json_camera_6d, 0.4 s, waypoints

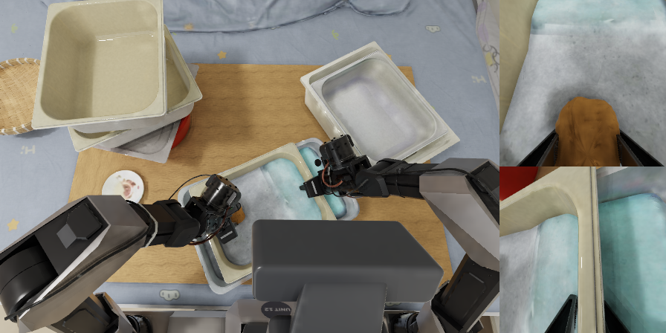R 157 55 693, -43 19 88, 84 -27 47, 16. L -51 132 662, 30 14 95, 48 83 -27, 45. Camera 763, 0 -29 -96
{"right": {"position": [0.157, 0.055, 0.693], "rotation": [-0.324, -0.945, 0.042, 0.841, -0.267, 0.471], "gripper": 0.016}, "left": {"position": [-0.051, 0.132, 0.662], "rotation": [0.823, -0.539, -0.181, 0.485, 0.832, -0.271], "gripper": 0.045}}

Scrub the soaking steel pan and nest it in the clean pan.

{"right": {"position": [0.157, 0.053, 0.686], "rotation": [-0.324, -0.945, 0.038, 0.837, -0.268, 0.478], "gripper": 0.000}, "left": {"position": [-0.112, 0.115, 0.572], "rotation": [0.811, -0.541, -0.221, 0.488, 0.835, -0.253], "gripper": 0.028}}
